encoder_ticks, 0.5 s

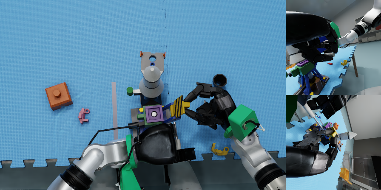R joints -18 -44 41 16 50 -17 -2, 311 -83 161, 4 100 4, 99 -5 10, 11, tips -2 73 132, -1 91 129, -43 38 56. L joints -30 26 -41 2 60 -41 12, 208 -64 125, 18 -52 -83, 22 85 -48, 14, tips 11 -76 131, 10 -93 131, -37 -38 67. Camera 79 29 1040, 29 -2 -96, -7 -100 0
1840,1549,2513,2233,2617,1853,2024,11,-2,73,132,-1,91,129,-43,38,56,1708,2344,1584,2073,2731,1583,2179,14,11,-76,131,10,-93,131,-37,-38,67

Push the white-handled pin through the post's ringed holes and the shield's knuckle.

1840,1549,2513,2233,2617,1853,2023,0,-2,73,132,-1,91,129,-43,38,56,1688,2342,1587,2102,2726,1568,2189,0,11,-76,131,10,-94,131,-37,-38,67
